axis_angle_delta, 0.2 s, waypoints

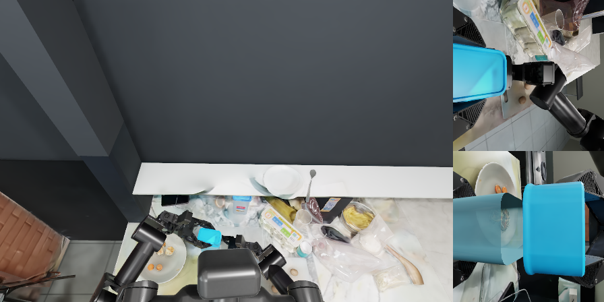R 331 73 104, 16 96 -24, 99 -16 1, 59. L 327 51 225, -14 -84 -52, -99 16 0, 69. Camera -53 10 1303, 65 -2 -76, 0 -100 3

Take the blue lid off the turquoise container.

right position: 0.0 -0.1 0.0; rotation: 0.11 0.24 0.96 0.2; gripper: 1.8
left position: -6.8 3.8 0.6; rotation: 0.12 0.03 0.99 4.8; gripper: 2.8
